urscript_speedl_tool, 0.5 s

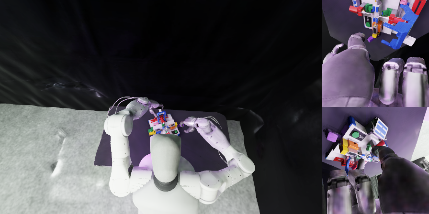R 215 1124 502, -25 96 -9, 33 0 -94, 27, tips -39 -77 199, -35 -109 197, -18 -75 99, 1 -78 91, 19 -87 80. L 7 1067 617, 26 95 -17, 35 7 93, 84, tips -56 50 199, -57 148 200, -17 75 101, 3 76 93, 21 82 84. Camera 1324, 2 85 53, 100 -2 0

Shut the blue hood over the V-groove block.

speedl(in_tool([0.000, 0.000, 0.000, 0.00, 0.00, 0.00]), a=5) # right
rq_move(174) # right
set_thumb([0.000, 0.000, 0.000]) # right
set_index([0.000, 0.000, 0.000]) # right
set_middle([0.000, 0.000, 0.000]) # right
set_ring([0.000, 0.000, 0.000]) # right
set_little([0.000, 0.000, 0.000]) # right
speedl(in_tool([-0.006, 0.023, 0.006, -0.10, 0.44, 0.55]), a=5) # left
rq_move(24) # left
set_thumb([0.000, 0.000, 0.000]) # left
set_index([0.000, 0.000, 0.000]) # left
set_middle([0.000, 0.000, 0.000]) # left
set_ring([0.000, 0.000, 0.000]) # left
set_little([0.000, 0.000, 0.000]) # left
